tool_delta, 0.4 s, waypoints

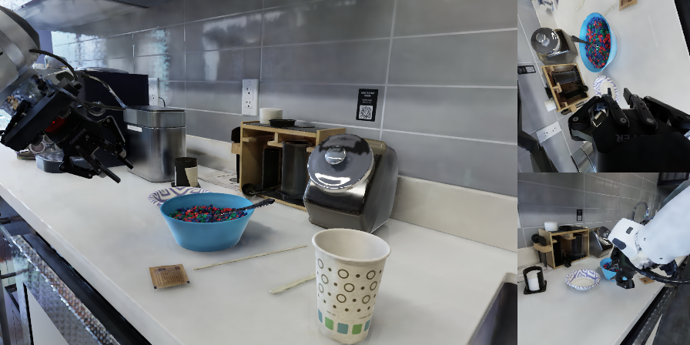R -266 166 677, 66 70 27, -67 71 -22, 34. Camera 283, 1 23 97, 100 -3 0

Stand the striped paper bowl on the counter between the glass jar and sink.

R439519544513494489501
